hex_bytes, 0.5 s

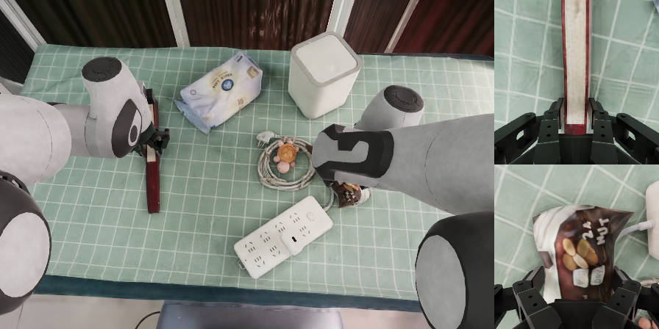R 220 847 340, -10 99 -4, -92 -11 -37, 78. L -269 836 415, 0 100 -1, 99 0 12, 29. Camera 863, -2 91 41, 100 2 0

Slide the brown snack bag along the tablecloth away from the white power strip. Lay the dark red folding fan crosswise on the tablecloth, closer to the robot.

8187D17E97FB8068021517FD80079A800800800FFD
